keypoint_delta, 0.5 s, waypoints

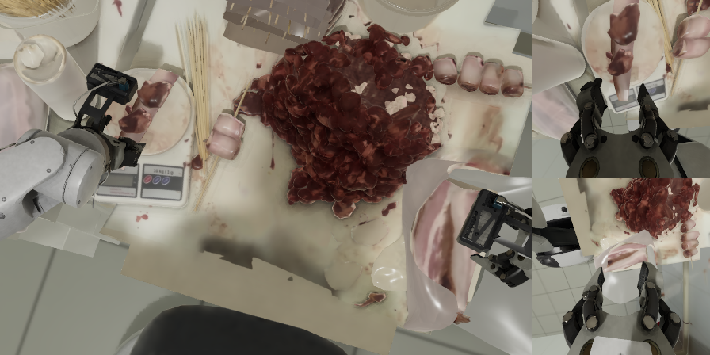R 295 968 84, -44 87 23, 46 0 89, 61. L -233 1138 255, 14 92 36, 93 1 -38, 57. Camera 1222, 0 99 17, 100 0 0

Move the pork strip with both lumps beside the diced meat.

R500500500498500496502500504 L501535499496500502504500499
